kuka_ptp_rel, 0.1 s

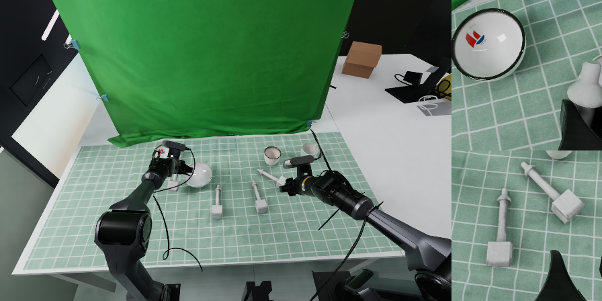R joints 30 77 -54 -15 42 29, 310 -162 172, 51 11 -85, 17 -99 -2, 35. L joints -5 100 -67 5 23 7, 454 268 113, 59 -1 -81, -22 -96 -15, 16. Camera -84 70 855, 64 0 -77, -3 -100 -2

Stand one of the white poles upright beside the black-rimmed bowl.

R: PTP_REL {A1 1.11, A2 3.20, A3 -2.46, A4 0.03, A5 0.77, A6 0.95}
R: GRIP(33.7)
L: PTP_REL {A1 0.34, A2 0.03, A3 0.38, A4 0.05, A5 -2.84, A6 0.53}
L: GRIP(9.7)
